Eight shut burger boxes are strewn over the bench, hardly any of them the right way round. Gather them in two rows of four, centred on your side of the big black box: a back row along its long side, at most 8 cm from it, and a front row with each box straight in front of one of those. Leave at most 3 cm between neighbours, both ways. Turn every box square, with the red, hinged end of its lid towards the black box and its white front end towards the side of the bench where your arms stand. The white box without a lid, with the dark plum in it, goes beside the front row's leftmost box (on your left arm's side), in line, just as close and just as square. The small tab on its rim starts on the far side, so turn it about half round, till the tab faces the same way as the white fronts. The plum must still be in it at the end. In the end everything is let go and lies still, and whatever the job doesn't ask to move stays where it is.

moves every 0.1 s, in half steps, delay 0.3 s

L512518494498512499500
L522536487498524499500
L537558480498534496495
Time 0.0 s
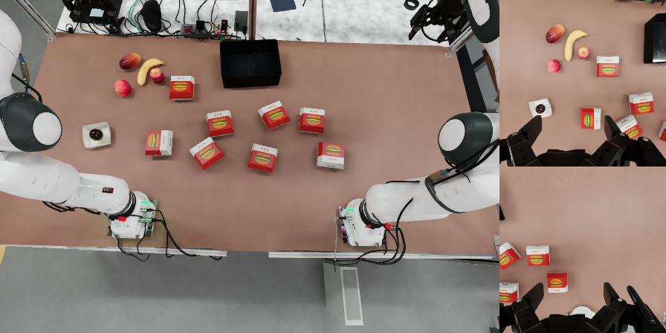C572 R648656409501600493599498486089e634612300 L377655425496600502600504502090e370611308

L549574471498536496495
L548566466499532494500
L548566458501530496500
L549566454502530494500
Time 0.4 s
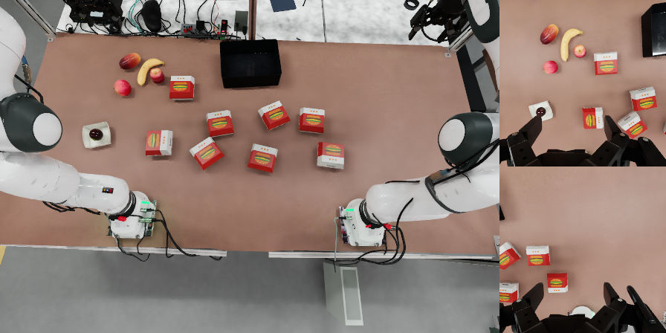C572 R648656409501600493599498486089e634612300 L380660425496600500600504492088e370611308

L552568453502530494500
L553574452500530493495
L553576452500530493495
L552576453500530493500
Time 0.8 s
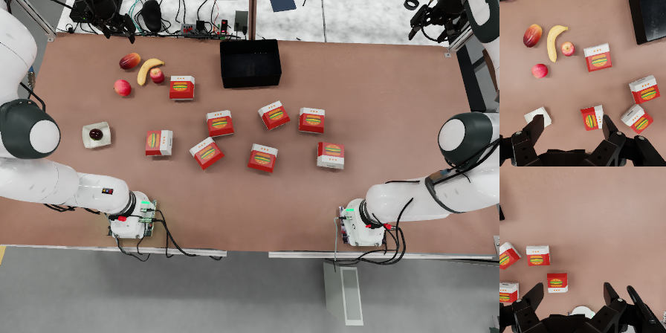C572 R648656409501600493599498486089e634612300 L387671422497600500597503477085e371610304

L552574456502530494500
L552574456502530497500
L552572456502530497500
L553572455502530497500
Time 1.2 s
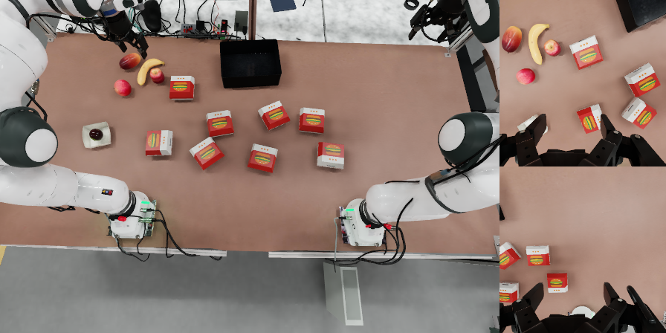C572 R648656409501600493599498486089e634612300 L395684417498600499593501464080e371610301

L552572456502532497500
L549570457504530495500
L549570457504530495493
L549570457502530497493
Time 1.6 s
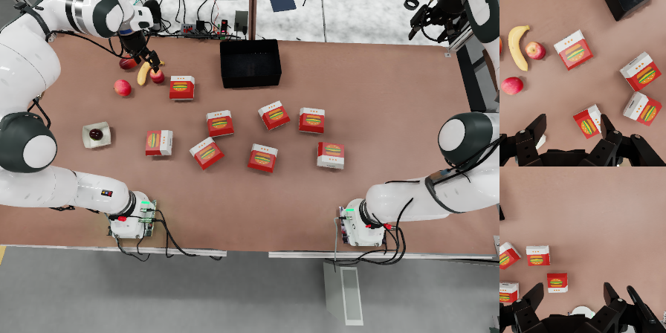C572 R648656409501600493599498486089e634612300 L402696413498600499587501451080e372609299

L549568457501530496494
L551568458501530496500
L553570462501530496500
L553572465501530496500
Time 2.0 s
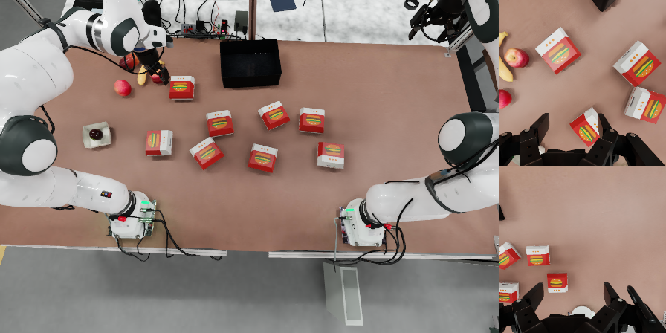C572 R648656409501600493599498486089e634612300 L410708408498600499579501439073e372609299

L555576466501530496495
L555578469501530496495
L555580469501530496495
L555580469500530497500
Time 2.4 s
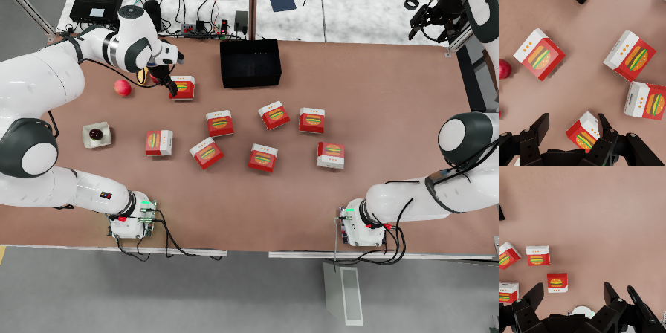C572 R648656409501600493599498486089e634612300 L417719403498600500570501428073e373609299

L554580470500530497500
L553578472500530497500
L553578472500532497496
L552578473500532500500
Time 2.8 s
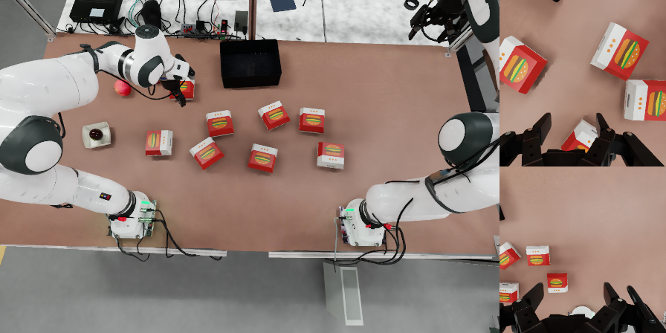C572 R648656409501600493599498486089e634612300 L424731399499600500559501419068e376610302

L550578472500532500500
L549578474502536501500
L548578476502540501500
L539566481502542501495
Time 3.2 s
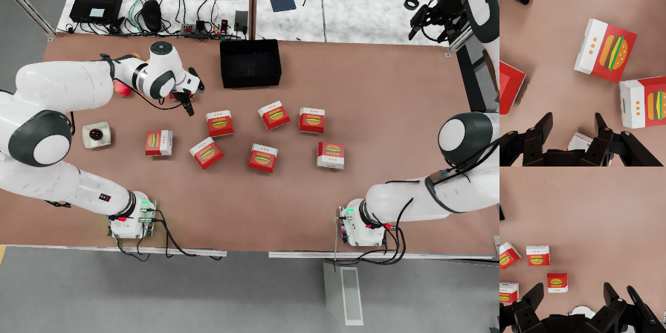C572 R648656409501600493599498486089e634612300 L432742394500600499547499412064e379612308

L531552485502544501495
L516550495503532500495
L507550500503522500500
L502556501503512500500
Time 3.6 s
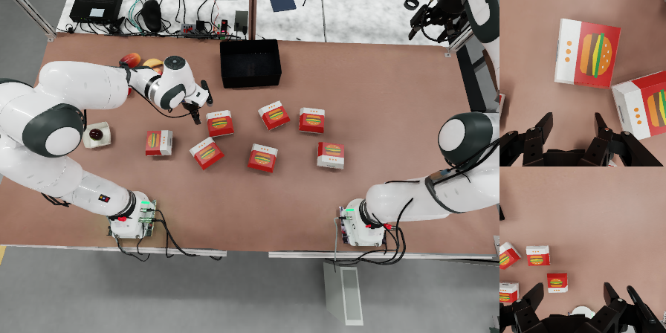C572 R648656409501600493599498486089e634612300 L440754390500600499530499405062e383614314

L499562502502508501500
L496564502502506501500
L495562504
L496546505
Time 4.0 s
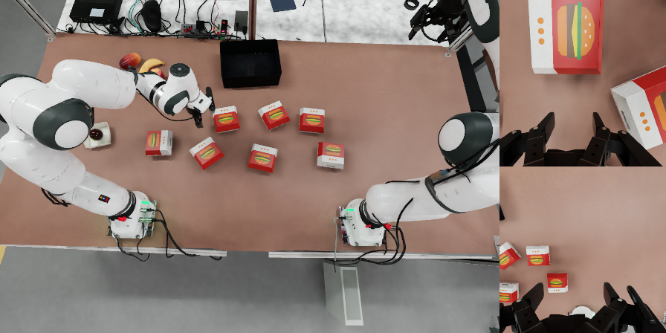C572 R648656409501600493599498486089e634612300 L442761389501600499521499402059e385616320

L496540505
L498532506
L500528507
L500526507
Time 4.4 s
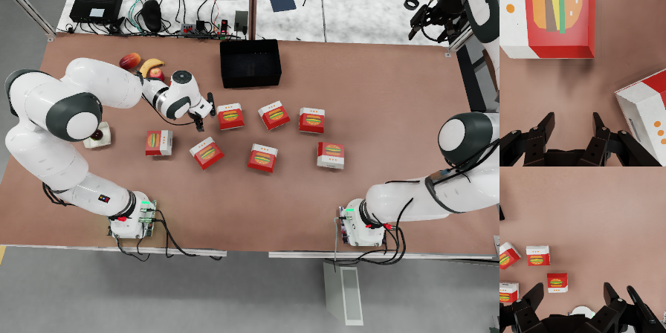C572 R648656409501600493599498486089e634612300 L441770389501600498519498402059e387620326

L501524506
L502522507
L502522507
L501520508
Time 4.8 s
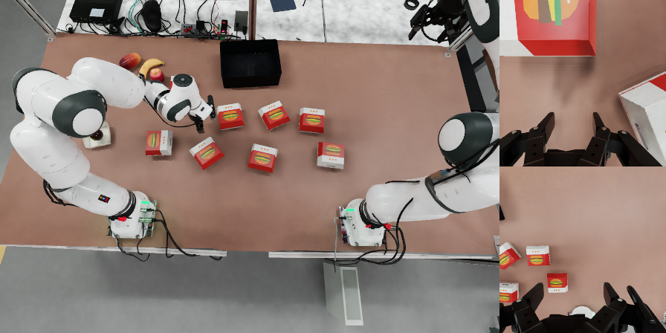C572 R648656409501600493599498486089e634612300 L441774389501600498519498402059e388621328

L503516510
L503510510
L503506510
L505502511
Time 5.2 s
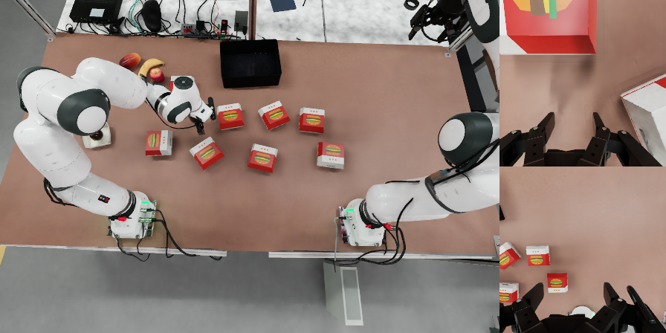C572 R648656409501600493599498486089e634612300 L441777388501600498519498402059e389623330

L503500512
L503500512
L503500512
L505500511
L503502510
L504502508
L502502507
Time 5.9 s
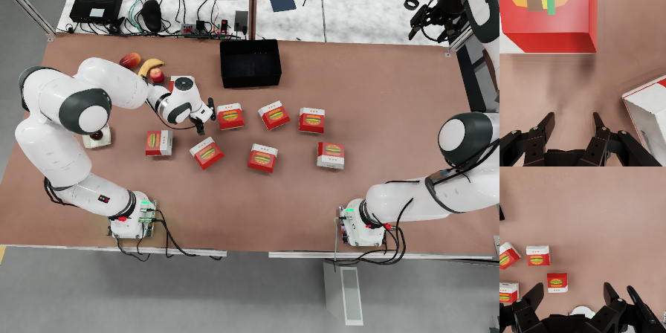C572 R648656409501600493599498486089e634612300 L441778388501600498519498402059e389623331

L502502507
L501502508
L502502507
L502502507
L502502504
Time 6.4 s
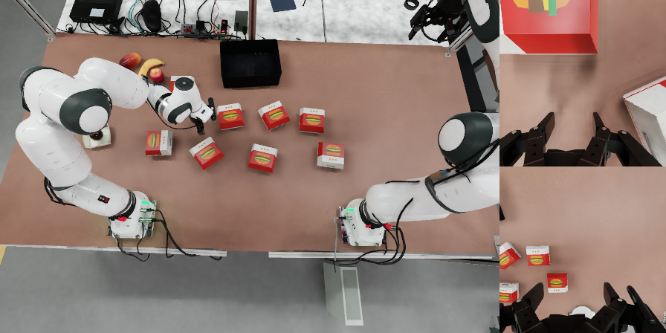C572 R648656409501600493599498486089e634612300 L441778389500600499519499402059e389623331

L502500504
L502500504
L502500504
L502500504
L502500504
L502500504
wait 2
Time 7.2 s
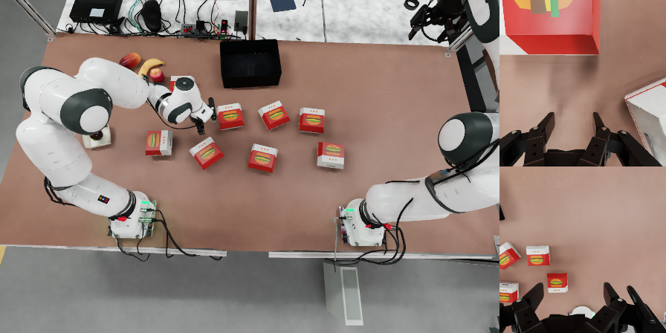C572 R648656409501600493599498486089e634612300 L441778389500600499519499402059e390623331

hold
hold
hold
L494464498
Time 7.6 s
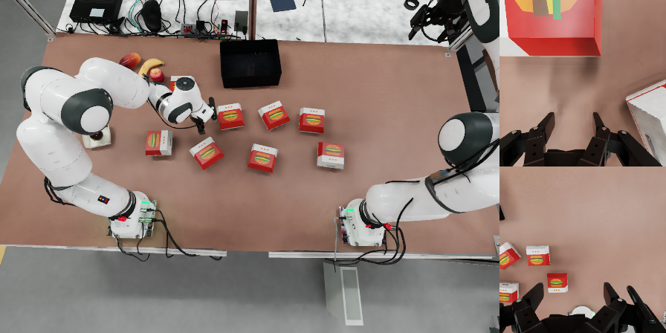C572 R648656409501600493599498486089e634612300 L441778390500600500519500402059e390623330

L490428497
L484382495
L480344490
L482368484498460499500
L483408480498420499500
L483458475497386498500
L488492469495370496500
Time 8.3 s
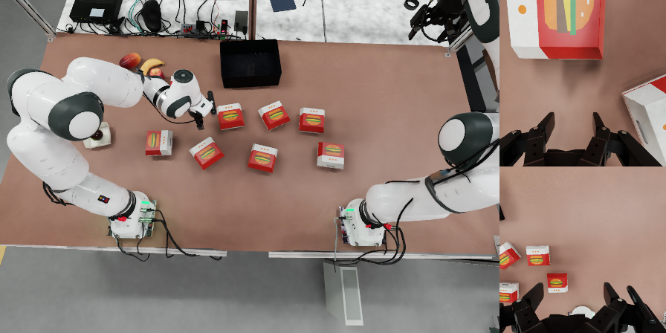C572 R648656409501600493599498486089e634612300 L441766392499600501522501402059e387619325

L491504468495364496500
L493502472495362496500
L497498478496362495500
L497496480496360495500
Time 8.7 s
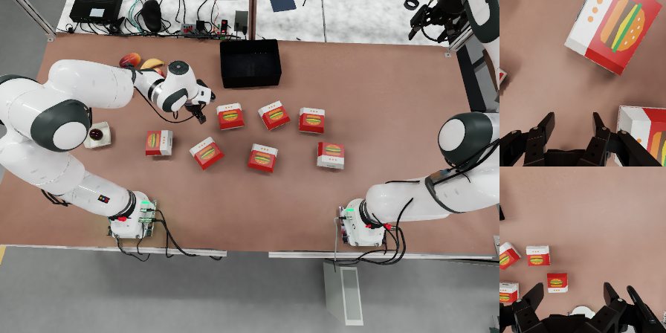C572 R648656409501600493599498486089e634612300 L439758392499600502570502429059e384615318

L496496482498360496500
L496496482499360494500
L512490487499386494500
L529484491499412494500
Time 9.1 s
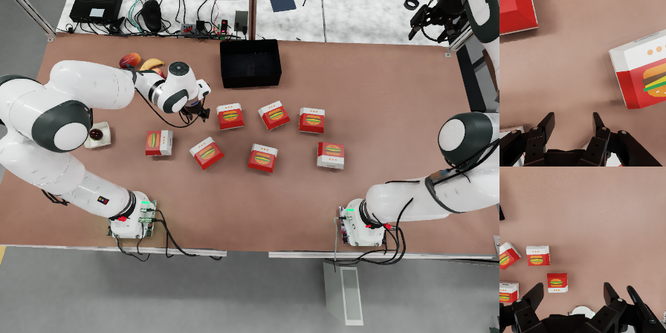C572 R648656409501600493599498486089e634612300 L439758391498600501600502494059e385615317

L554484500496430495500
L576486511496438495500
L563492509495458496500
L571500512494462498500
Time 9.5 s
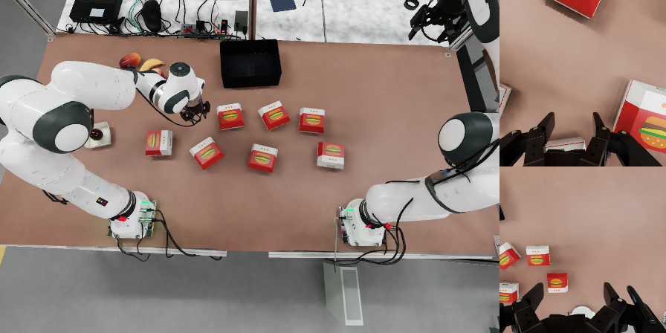C572 R648656409501600493599498486089e634612300 L441757391498600502587501549059e386616317

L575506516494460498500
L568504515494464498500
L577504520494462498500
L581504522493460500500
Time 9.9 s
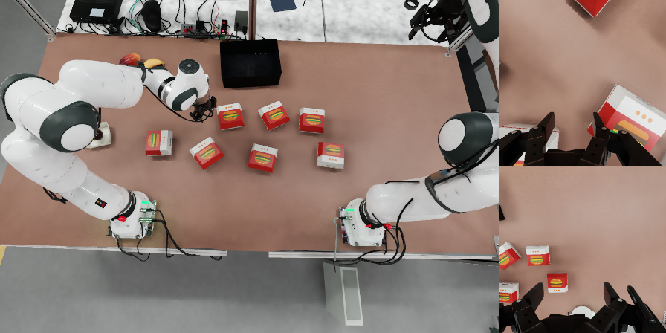C572 R648656409501600493599498486089e634612300 L451755393499600503572499569059e389617319

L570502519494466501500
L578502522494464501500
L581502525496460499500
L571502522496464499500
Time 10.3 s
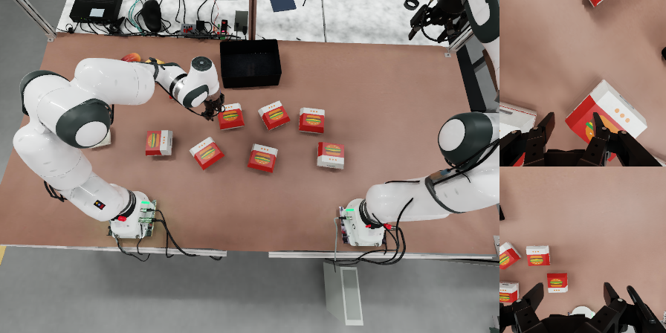C572 R648656409501600493599498486089e634612300 L462756397500600502557498582059e394621324

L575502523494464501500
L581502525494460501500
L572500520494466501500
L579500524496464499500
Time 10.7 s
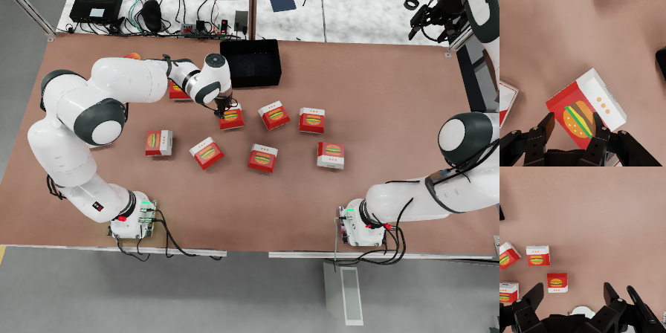C572 R648656409501600493599498486089e634612300 L473756400500600502540498592059e400626328

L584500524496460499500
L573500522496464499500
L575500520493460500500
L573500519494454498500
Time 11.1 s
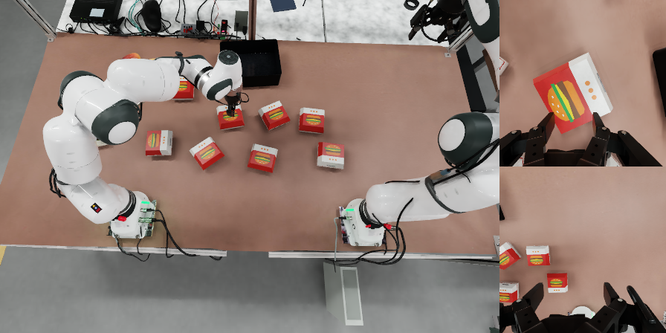C572 R648656409501600493599498486089e634612300 L484756404500600502522498597059e407631331

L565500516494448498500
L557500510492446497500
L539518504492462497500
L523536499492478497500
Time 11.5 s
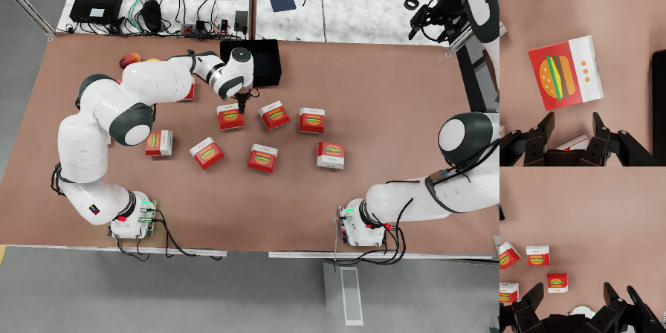C572 R648656409501600493599498486089e634612300 L494756407499600503500497600059e413637333

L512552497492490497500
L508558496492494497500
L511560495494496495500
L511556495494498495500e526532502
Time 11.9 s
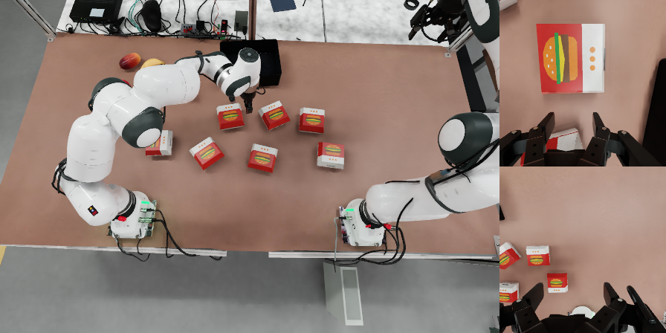C572 R648656409501600493599498486089e634612300 L499760409498600503482497598059e418643334

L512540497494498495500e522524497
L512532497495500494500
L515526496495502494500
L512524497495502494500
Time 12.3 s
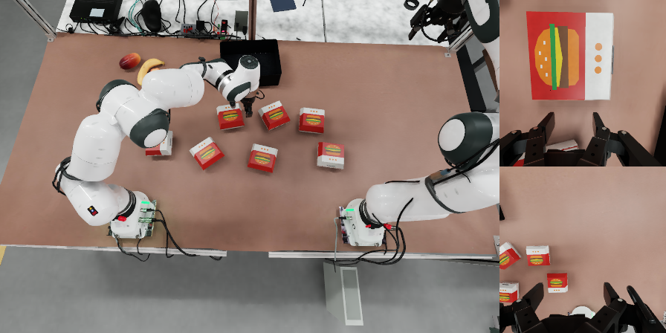C572 R648656409501600493599498486089e634612300 L498769409497600502480497598059e420647335

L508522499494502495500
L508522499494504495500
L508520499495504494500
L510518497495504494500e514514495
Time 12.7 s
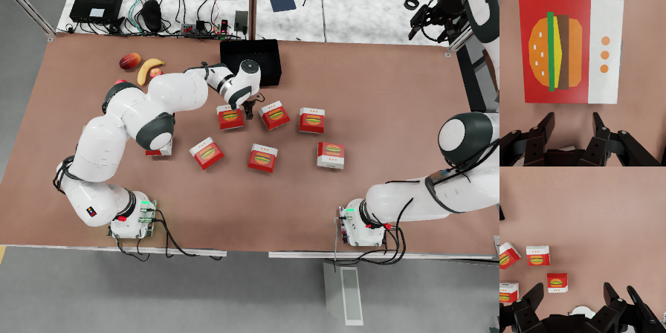C572 R648656409501600493599498486089e634612300 L499774408497600502479497598059e422650335

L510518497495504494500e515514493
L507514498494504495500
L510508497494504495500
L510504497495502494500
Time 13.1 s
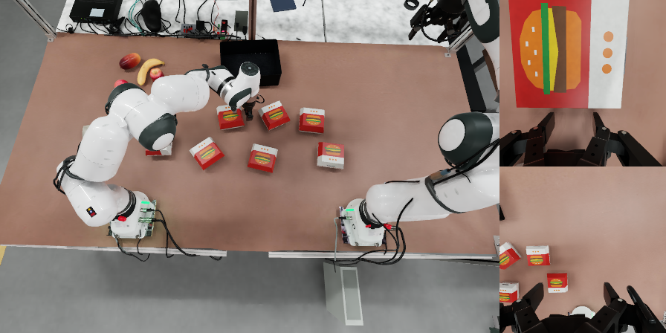C572 R648656409501600493599498486089e634612300 L499777408498600502479497598059e424651335

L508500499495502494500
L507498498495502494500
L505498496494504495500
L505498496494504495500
